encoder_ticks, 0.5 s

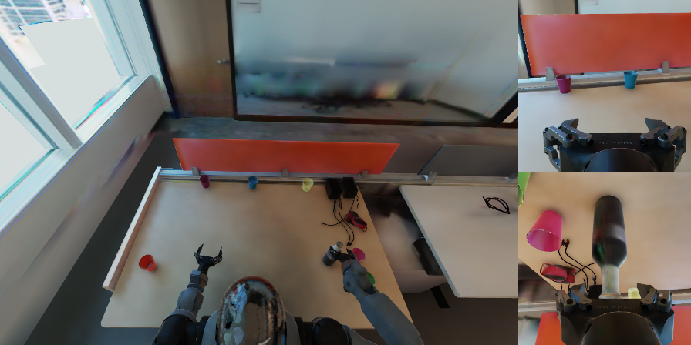R joints -149 21 90 132 -87 20 -34, 401 -447 216, 74 -12 -66, 17 99 0, 81. L joints 109 -72 -34 -130 -16 14 -2, 421 225 176, 95 -13 -27, -14 -99 -2, 102. Camera -58 -3 1307, 67 -1 -74, 1 -100 3
349,2286,3067,3552,1056,2274,1666,81,3292,1228,1657,572,1868,2212,2020,102

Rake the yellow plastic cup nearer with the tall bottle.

352,2251,3048,3527,1063,2254,1657,57,3292,1228,1657,572,1868,2212,2020,102
